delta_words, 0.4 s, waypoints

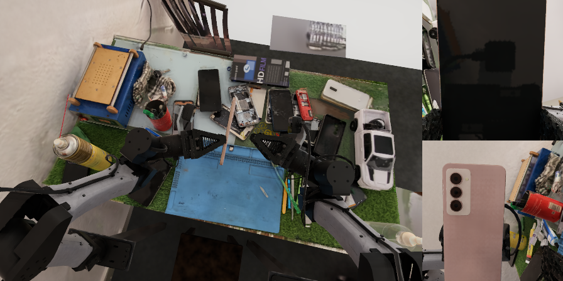R 113 537 166, -87 -8 49, 8 95 30, 94. L 24 532 161, 99 -8 12, -4 -95 -31, 74. Camera 746, 0 96 29, 100 0 0

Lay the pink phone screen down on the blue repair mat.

R left 2 up 5 tipaway 1 tipleft 1 L right 1 down 3 away 4 tipaway 1 ccw 1 tipright 2 close 16
